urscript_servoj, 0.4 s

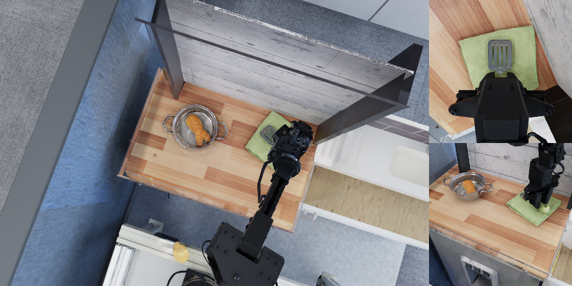R joints -12 28 6 4 55 -75, 361 -70 30, -1 0 -100, 87 -49 -1, 17. Camera 224 48 898, 11 3 -99, 33 -94 0
servoj([-0.2021, 0.4814, 0.1102, 0.0766, 0.9670, -1.3067])
rq_move(167)

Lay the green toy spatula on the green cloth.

servoj([-0.2013, 0.4870, 0.1175, 0.0761, 0.9510, -1.3051])
rq_move(255)
